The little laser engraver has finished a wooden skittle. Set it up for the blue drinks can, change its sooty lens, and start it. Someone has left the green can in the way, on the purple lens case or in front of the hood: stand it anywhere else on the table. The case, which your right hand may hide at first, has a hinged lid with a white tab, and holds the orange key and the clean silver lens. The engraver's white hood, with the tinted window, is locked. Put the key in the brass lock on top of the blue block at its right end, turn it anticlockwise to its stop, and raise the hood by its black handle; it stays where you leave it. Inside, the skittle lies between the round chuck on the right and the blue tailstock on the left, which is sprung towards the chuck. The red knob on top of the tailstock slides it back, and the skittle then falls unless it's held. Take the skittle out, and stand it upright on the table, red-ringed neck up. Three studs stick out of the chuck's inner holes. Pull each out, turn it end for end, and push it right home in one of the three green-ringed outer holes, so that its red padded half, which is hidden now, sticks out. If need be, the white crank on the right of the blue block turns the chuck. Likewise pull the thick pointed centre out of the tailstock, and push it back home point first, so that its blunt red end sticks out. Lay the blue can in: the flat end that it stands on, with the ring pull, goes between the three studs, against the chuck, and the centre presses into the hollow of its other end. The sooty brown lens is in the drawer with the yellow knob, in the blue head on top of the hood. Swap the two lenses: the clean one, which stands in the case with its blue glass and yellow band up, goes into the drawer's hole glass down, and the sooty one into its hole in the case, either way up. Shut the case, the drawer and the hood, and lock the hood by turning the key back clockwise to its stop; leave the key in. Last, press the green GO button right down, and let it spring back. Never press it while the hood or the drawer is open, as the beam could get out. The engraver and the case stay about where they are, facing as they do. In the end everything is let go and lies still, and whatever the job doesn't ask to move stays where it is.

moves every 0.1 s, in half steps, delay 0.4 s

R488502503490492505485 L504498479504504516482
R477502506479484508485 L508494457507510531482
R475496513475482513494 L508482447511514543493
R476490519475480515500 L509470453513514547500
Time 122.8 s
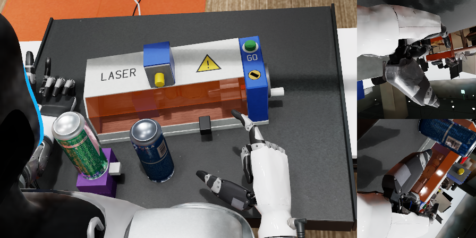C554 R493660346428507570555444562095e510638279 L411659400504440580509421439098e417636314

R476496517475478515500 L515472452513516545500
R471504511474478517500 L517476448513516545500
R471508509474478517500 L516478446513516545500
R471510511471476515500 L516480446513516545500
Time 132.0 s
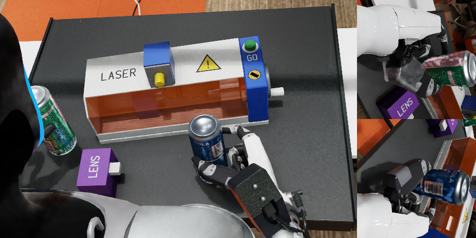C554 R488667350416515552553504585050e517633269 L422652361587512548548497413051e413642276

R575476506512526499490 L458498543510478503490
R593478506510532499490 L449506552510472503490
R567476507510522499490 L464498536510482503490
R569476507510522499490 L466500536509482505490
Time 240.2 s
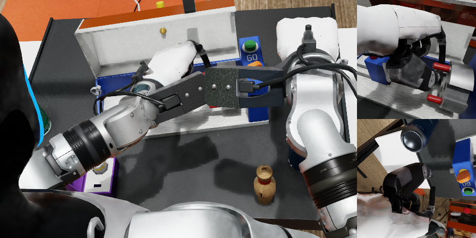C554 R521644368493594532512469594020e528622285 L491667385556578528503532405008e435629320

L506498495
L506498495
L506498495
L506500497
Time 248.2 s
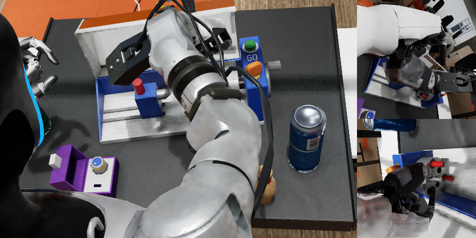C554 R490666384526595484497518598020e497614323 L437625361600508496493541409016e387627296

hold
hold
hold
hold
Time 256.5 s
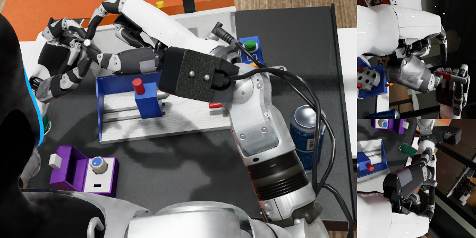C554 R456608355402521498488450586010e515633294 L454615359586456474498549413024e410638308

L517502492500508500500
L515502492500506500500
L513500493
L511500493
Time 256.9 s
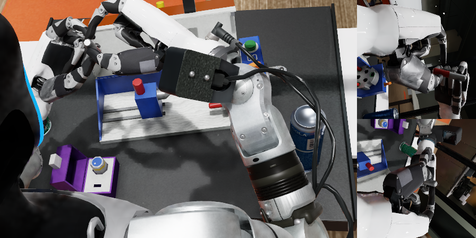C554 R456608355402521498488450586010e515633294 L455615359586457474498549413024e410638307

L510500495
L506500497
hold
hold
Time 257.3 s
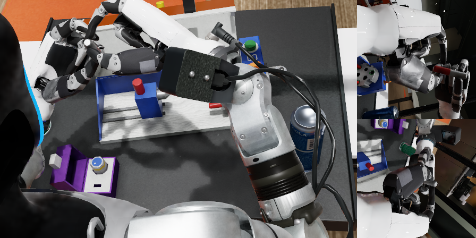C554 R456608355402521498488450586010e515633294 L456615358586457472497549413024e410639307

hold
L500502500500500502473
L500504500500502502473
L500504500500502502494
L498502502498500500494
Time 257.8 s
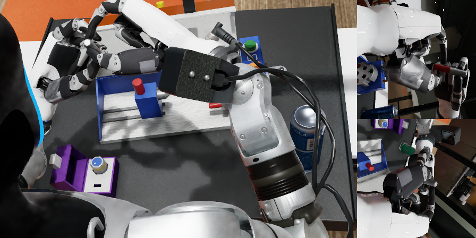C554 R456608355402521498488450586010e515633294 L457615358585457472496549413024e411639307

L498502500498500500494
hold
hold
hold
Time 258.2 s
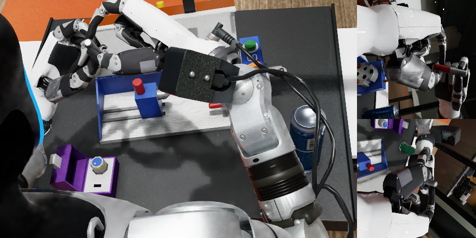C554 R456608355402521499488451586010e515633294 L457615358586457471496550413010e411638308

R500498500500500500520
R500498500500500500520
R500498500500500500511
R500498500500500500505
hold
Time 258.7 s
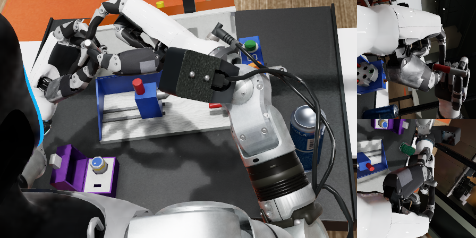C554 R456608355402521498488451586011e515633294 L457615358586457471495549413010e411638307

hold
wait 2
R530500503500502498500
R559498504499504494500
R580512512496512484500
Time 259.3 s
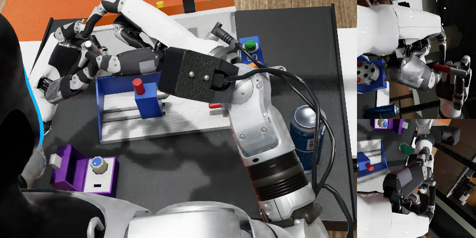C554 R456608355402521498488451586019e515633294 L457616357586458471495549413010e411638307

R580526516495520474500
R562526514496518478500
R560530514495520474500 L511512509499492514494
R564538517495524468500 L522526518497486526494
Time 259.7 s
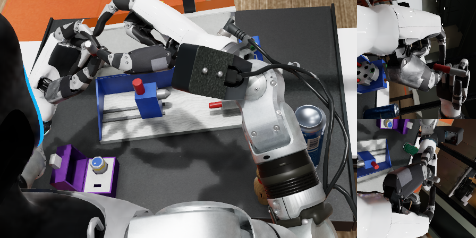C554 R463608355403526500487451586019e518631292 L457616357586458471495549413010e410638307

R550532515495520474500 L523526512499490524494
R552532515497520472500 L528528513497490526494
R562540518497522468500 L528532519495486531494
R554534514495520474500 L525526511497490526494
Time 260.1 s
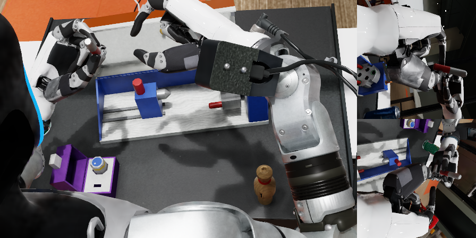C554 R474614357409541509489456589019e523628289 L458617359590463476496548412010e409638307

R556532514495520474500 L526526513497488526494
R566538517495524468500 L526530519497484530494
R554532514497520472500 L520526514499488524494
R556532516497522472500 L522528516497488526494
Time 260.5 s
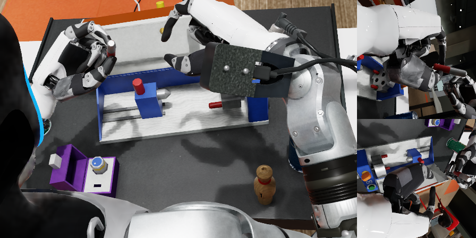C554 R481619359418555517491459591019e527624286 L462622362596478482494546411010e406638306

R566536517497526468500 L524532522495484529494
R558530514497522472500e515478486 L520526516497488524494
R560532516497522472500e515478488 L520528518497486526494
R566540517496524466500 L520534522497482530494
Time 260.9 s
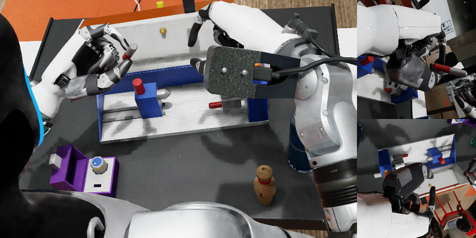C554 R489624361429567522494463593019e529622284 L466626364599493490494544410010e404637305

R556532512497520474500 L518526516499486524494
R560532514497520470500 L518528518497486526494
R568538517496524466500 L521532524497482530494
R558530514497520472500 L516524518499486524494
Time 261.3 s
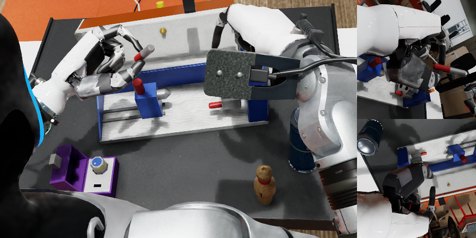C554 R498630363445579528499466594020e531619283 L470632367599510498494541409010e403636305

R562528516499522470500 L514528521499484526494
R570532519498524464500 L517534524497482530494
R560524516499520470500 L512524521499486524494
R566526515499522470500 L510530521499486526494
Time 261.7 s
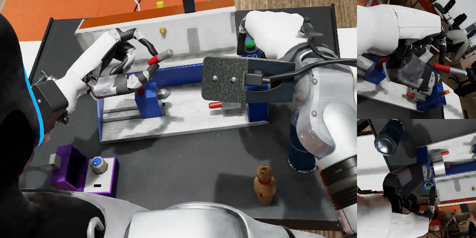C554 R506636365461587530503469595020e532617283 L474637370596526506495538408010e403636306

R578532516498526464500 L511538525497482532494
R566524515501522470500 L506528521499484526494
R545510509502514482500 L506534521499484528494
R529498505503508490500 L507540525499482532494
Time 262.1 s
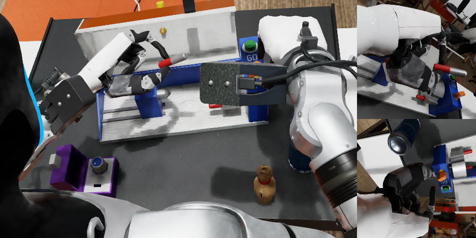C554 R512641367477592531507470595020e532616284 L476643372591541511496536407010e406636309

R523494504503506494500 L508552533498478540494
R521492504503504494500 L504560534496476543494
R519492504503504494500 L495542527499482530494
R519492504502504496500 L493538525501484526494
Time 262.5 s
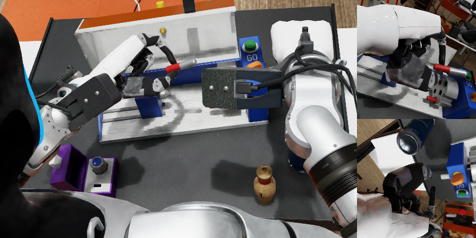C554 R518645368489595531510470595020e532616285 L479649376581556518498534406010e410635312

R512494503 L500534520500488522494
R506496501 L499534524500486522494
L498528520500488520494
L498522518503492514494
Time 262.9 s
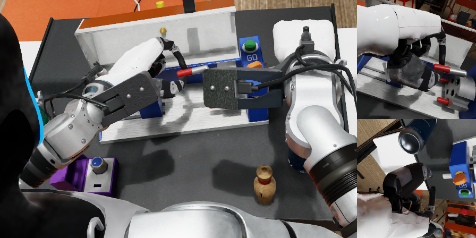C554 R520645368491594532511469595020e532616285 L481657379567571523500531405010e418634317

L500516516503494508494
L503512514505496506494
L507506513
L507506513
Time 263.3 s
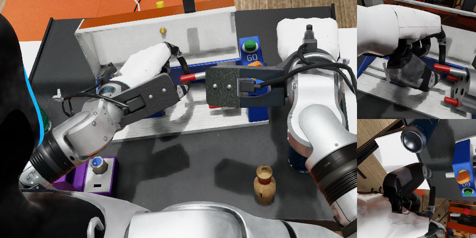C554 R521645368492595532512469594020e532616285 L481663381557578525502529404010e422633318

L507506511
L507500509
L505494508
L505490506
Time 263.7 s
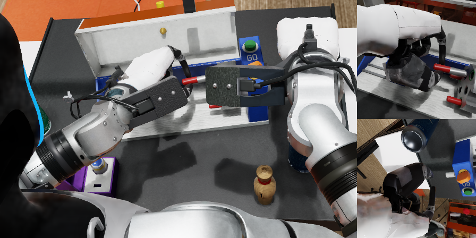C554 R521644368492595532512469594020e532616285 L482667382555579526503529404010e425633318

L505490506
L505490506
L505490506
L501492506
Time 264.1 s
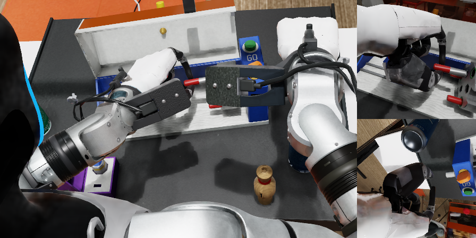C554 R521644368492595532512469594020e532616285 L482668383555579526503530405010e426633318

L498494504
L500496502
hold
hold
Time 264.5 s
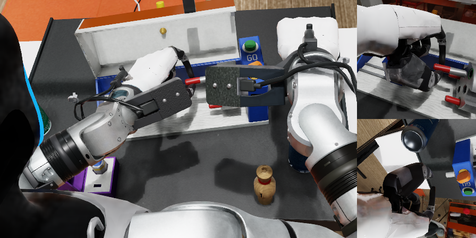C554 R521644368492595532512469594020e532616285 L483667383555579527503530405010e426633318

hold
hold
L506498501
L512498503
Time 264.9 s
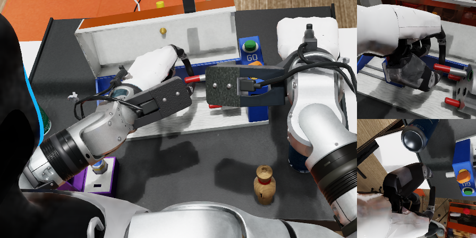C554 R521644368492595532512469594020e532616285 L483667383555579528503531405010e426632319

L508500503
L506506501
L512504499
L514504499
L516500500
L518500500
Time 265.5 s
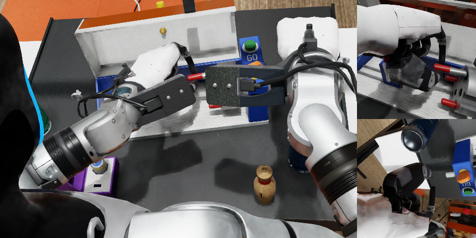C554 R521644368492595532512469594020e532616285 L484666384555579528503531405010e428632319

L516500500
L516500500
L516500500
L516500500
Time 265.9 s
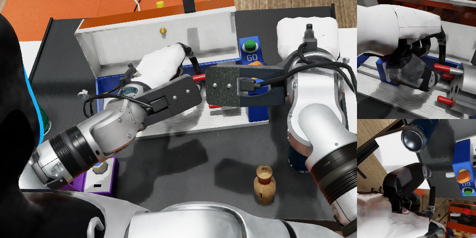C554 R521644368492595532512469594020e532616285 L487666384555579528503531405010e430631319

L516500500
L518500500
L518500500
L518500500
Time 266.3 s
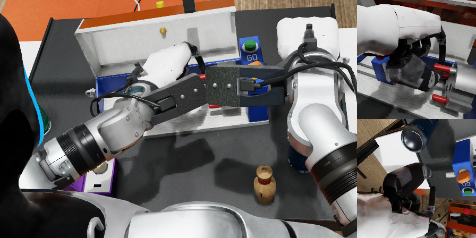C554 R521644368492595532512469594020e532616285 L489666384554579528503531405010e433630319

L512500499
L508500499
L508500497
L506500497
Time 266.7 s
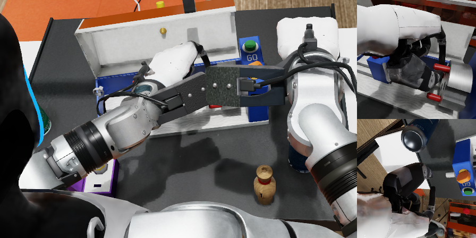C554 R521644368492595532512469594020e532616285 L492666384554579528503531405010e435629320

L508500495
L508500495
L506500495
L506500495
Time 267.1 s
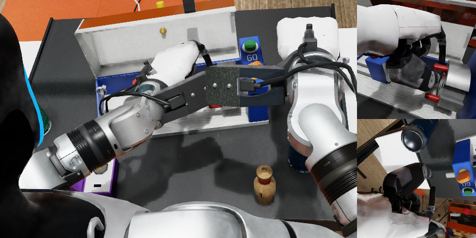C554 R521644368492595532512469594020e532616285 L492666384554579528504532405010e436629320

R500500500500500500509 L506500495500502498528
R500500500500500500509 L505500493498502498528
R500500500500500500506 L506500495498502500518
L500504496498500500506
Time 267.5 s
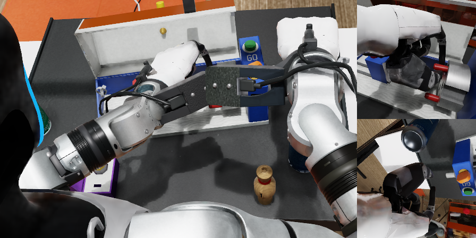C554 R521644368492595532512469594020e532616285 L492666384554579529504532405010e436629320

L495488492
L493472489500500498500
L472458481498498484500
L448450481499496470500
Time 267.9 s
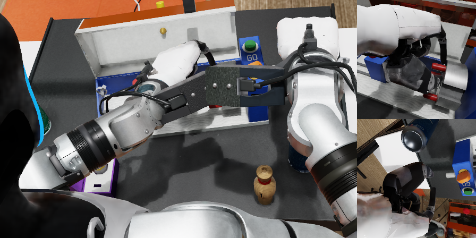C554 R521644368492595532512469594025e532616285 L493666384555579528503531405027e435629319

L459458488499498474500
L457454488497496470500
L446456486494496464500
L451466491497496470500
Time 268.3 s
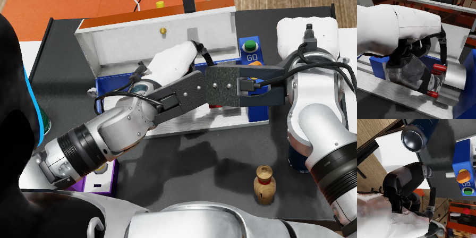C554 R521644368492595532512469594025e532616285 L489662380562575526505529404027e430632318

R477518490506498497500 L457462494499496472500
R454534481510494497500 L457464490499496472500
R443542476512492495500 L447468490497496470500
R437542478512492495500 L447464490497496468500
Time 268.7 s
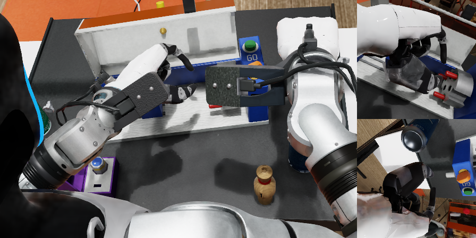C554 R521644368492595532512469594025e532616284 L481656377574563524511525404027e419637313

R432542481514492495500 L447462490496496466500
R432544481512492495500 L446464488497496468500
R430542485509494493500 L445464490497496468500
R425542492509494493500 L444464488497496468500
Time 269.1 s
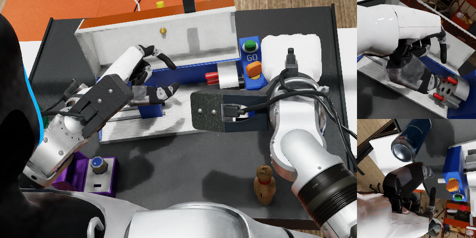C554 R513650365493593537508463593025e530621282 L475651374583550523515520403027e412639306

R423540496510492495500 L446466488495496470500
R426536506509494493500 L444466488495496470500
R423534514507494493500 L442466486495498468500
R423530518505494493500 L444468486497498468500
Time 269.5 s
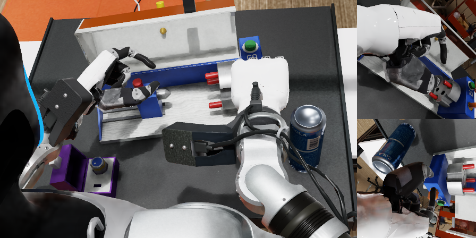C554 R501657363494590543504457590025e524628282 L467645371592533523519514403027e407640299

R426526524503496492500 L444468486497498468500
R425518532503496492500 L444468484495498468500
R429516536501498492500 L444470484495498470500
R430520538499498494500 L440468482494496466500
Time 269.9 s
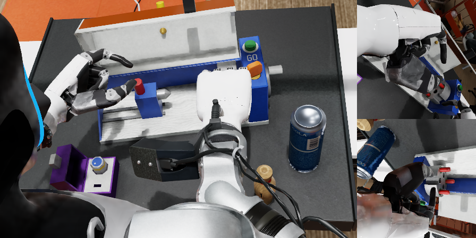C554 R489661367496588548501452588025e515634286 L459639368596516523522508403027e403640292

R432520541499498494500 L435464479494496462500
R445518530499496494500 L446472484493498471500
R460526520499496494500 L448472483495498470500
R463530514 L450472481493498471500
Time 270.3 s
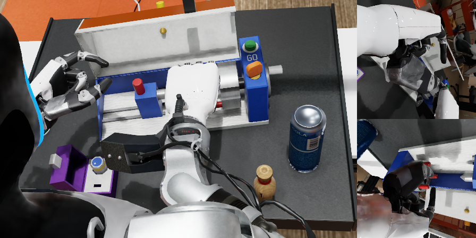C554 R478663375499587550500450587025e506637294 L451634365597498523523501403027e402640286

R461532514 L448476481493498471500
R471520509 L465484488494498483500
R474510501 L469490491494498485500
R474500497502494502500 L469492491495498486500
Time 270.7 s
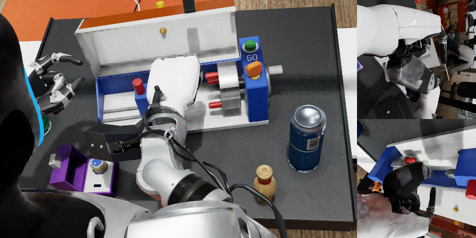C554 R473667380502587550499450587025e498637299 L443628362595479524524495403027e401639281

R472498497502494502500 L471492489494500485500
R473498495502494502500 L473496491493498487500
R475498495500494502500 L473498493493498489500
R477498496500494500500 L475498495493498491500
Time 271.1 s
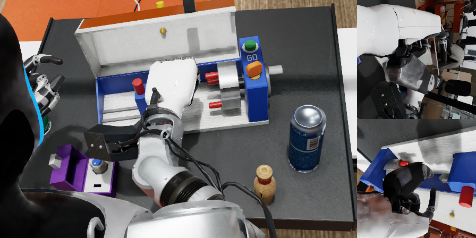C554 R473669382503587550499450587025e496637300 L438624360592469524523491403027e401639279

R484498498 L477498492495500490500
R492498499 L477500492493500491500
R496500498 L481504494493498495500
L486506497494498497500
